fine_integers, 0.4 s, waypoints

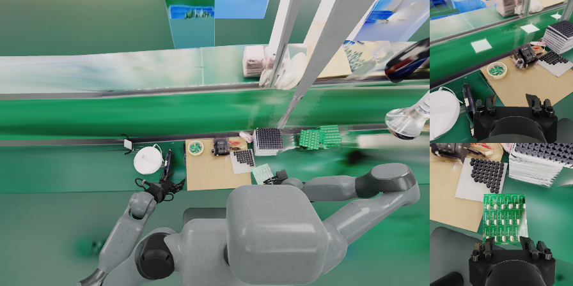R 332 -226 63, 32 12 -94, 34 -94 0, 54. L 336 231 178, 62 -37 -69, -48 -88 3, 65. Camera 5 60 1358, 40 0 -92, 0 -100 0
33234,-22614,6288,-29898,-5257,-5221,5441,33593,23119,17775,26201,-6451,11077,6479

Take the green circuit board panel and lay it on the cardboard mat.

34303,-10889,7528,-26843,-12357,-4808,4324,38278,13822,12866,24769,-12081,7742,6446
